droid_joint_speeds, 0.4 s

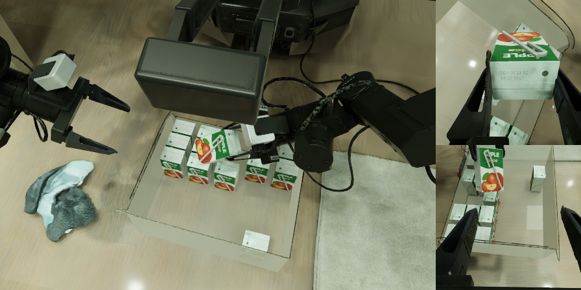R joints -5 69 -49 3 69 -97, 289 -192 308, -3 90 -43, 100 3 -1, 80. L joints -45 104 -34 -67 -10 42, 224 -5 219, 12 -81 -57, -82 -40 40, 50. Camera 556 42 768, -50 -11 -86, -21 98 0

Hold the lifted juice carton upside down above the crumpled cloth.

[0.76, 0.24, 0.17, -0.80, -0.73, 0.44, 0.21, 0.49, 0.10, -0.47, 0.16, -1.59, 0.74, 0.66]
